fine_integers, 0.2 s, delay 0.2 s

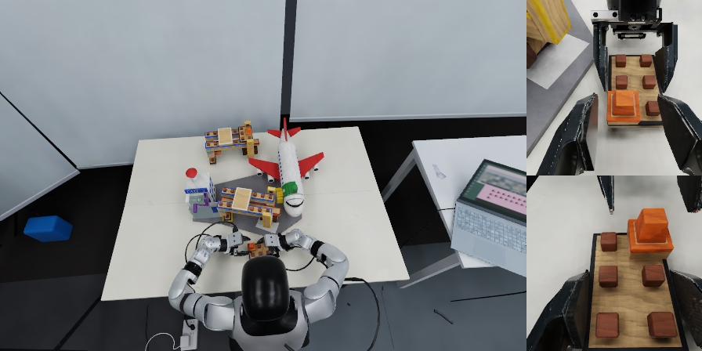R 251 13 15, -6 86 -50, 100 7 -1, 63. L 262 57 56, 6 -86 -50, -100 -7 0, 48. Camera -83 6 1153, 52 -3 -85, -9 -100 -2
25137,1288,1536,-15213,-16266,-8706,6322,26227,5745,5619,16519,-15375,9428,4830

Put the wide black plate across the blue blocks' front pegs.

25114,1299,1534,-15208,-16267,-8698,5098,26474,5108,4344,16431,-15361,9469,3838
